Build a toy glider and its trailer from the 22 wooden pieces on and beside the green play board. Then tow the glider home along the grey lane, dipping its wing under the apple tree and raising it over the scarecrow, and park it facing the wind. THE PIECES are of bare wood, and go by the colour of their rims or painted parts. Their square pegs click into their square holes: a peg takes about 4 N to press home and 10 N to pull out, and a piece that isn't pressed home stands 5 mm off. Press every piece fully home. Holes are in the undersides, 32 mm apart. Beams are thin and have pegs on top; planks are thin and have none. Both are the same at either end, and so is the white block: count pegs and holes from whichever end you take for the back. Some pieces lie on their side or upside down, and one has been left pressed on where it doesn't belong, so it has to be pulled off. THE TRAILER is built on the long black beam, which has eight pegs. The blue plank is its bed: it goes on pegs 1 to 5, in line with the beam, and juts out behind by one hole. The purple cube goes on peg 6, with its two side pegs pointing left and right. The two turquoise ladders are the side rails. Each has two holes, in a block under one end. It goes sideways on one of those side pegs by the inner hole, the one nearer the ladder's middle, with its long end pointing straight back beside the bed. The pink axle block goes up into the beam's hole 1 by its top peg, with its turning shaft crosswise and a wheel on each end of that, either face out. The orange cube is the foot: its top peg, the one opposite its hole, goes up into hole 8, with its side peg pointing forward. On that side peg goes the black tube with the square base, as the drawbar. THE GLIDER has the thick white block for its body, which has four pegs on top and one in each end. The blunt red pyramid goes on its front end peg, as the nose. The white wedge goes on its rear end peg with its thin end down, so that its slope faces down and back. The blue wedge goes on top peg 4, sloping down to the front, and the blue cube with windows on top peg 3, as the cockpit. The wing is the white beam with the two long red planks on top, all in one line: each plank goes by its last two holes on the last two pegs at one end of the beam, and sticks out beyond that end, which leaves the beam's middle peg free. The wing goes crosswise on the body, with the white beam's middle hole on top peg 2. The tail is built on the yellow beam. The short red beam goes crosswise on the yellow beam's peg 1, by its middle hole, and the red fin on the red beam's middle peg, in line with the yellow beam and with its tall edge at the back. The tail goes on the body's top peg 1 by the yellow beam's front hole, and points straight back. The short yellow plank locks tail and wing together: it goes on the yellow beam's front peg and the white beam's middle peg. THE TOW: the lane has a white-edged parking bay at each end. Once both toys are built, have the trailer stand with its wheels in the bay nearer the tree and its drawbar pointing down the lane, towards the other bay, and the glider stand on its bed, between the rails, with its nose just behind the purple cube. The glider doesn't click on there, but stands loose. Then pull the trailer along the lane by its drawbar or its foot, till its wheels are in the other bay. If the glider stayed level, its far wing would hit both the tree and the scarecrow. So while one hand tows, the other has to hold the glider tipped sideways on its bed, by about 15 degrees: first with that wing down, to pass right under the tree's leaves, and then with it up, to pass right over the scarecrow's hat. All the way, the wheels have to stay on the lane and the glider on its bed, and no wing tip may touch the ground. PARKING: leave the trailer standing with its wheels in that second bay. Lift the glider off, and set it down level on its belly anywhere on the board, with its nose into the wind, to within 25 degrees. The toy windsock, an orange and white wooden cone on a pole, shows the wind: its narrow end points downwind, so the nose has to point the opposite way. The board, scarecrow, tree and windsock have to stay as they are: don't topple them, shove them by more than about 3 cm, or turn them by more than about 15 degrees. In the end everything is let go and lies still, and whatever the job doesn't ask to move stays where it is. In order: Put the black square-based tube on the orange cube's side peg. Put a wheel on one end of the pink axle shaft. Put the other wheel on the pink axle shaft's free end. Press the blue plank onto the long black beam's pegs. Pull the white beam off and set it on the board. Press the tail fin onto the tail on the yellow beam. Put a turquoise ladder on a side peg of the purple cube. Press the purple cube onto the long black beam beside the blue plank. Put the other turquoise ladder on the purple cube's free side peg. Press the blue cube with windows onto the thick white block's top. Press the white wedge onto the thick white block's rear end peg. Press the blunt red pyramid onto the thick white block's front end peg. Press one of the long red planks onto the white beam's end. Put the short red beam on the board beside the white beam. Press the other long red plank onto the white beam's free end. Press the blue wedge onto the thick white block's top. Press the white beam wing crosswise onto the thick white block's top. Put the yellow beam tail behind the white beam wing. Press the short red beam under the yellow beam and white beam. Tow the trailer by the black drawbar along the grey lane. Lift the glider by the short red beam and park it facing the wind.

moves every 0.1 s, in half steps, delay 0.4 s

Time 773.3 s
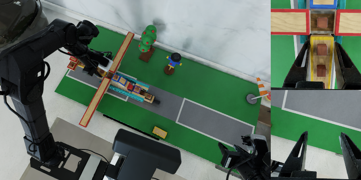C573 R582636238508585551599500485049 L465648313534593487459502409031

L499506498
L499506498
L499504498
L499504498
hold
hold
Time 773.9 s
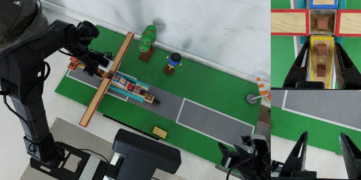C573 R582636238508585551599500485049 L465649313534593487459502409031

hold
hold
L498492501
L498484501
L501484502
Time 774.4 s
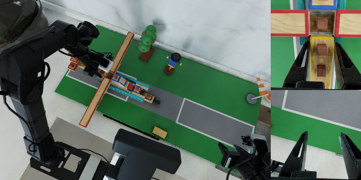C573 R582636238508585551599500485049 L465649313534593487459502409031

L501490504
L501496504
L501500502
L503504501
L503506501
L503506501
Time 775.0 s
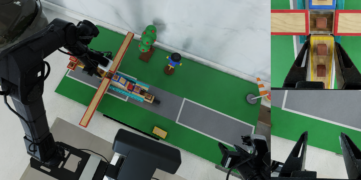C573 R582636238508585551599500485049 L465647313533593486459501409031

L503506501
L502506499
L502506499
L500504500
hold
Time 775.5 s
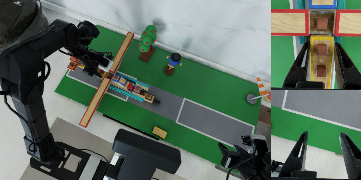C573 R582636238508585551599500485049 L465649313533593487459502409031

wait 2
L498506501
L496512501499500503490
L496510500
L496510500
L496516500497500503490
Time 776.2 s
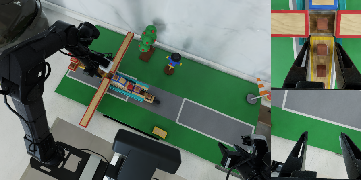C573 R582636238508585551599500485049 L465650313533593487459502409031

L495516498
L495518498
L497516497
L497512497
L497510499
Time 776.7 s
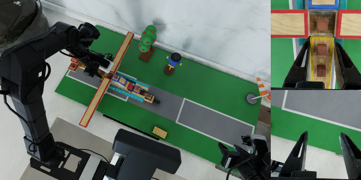C573 R582636238508585551599500485049 L465651313533593487459502409031

L497510499
L497510499
L497510499
L497508499
L497508499
L497508499
L497508499
L498508501
L497508499
L497508499
L497508499
L500504500
L502498499500500500490
L503500501502500499519
L500500500502500499519
L500498500499500498516
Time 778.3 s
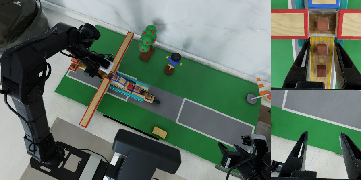C573 R582636238508585551599500485049 L465651313533593486459501409031

L503488501
L503486503
L504484505
L503488503
L494466507
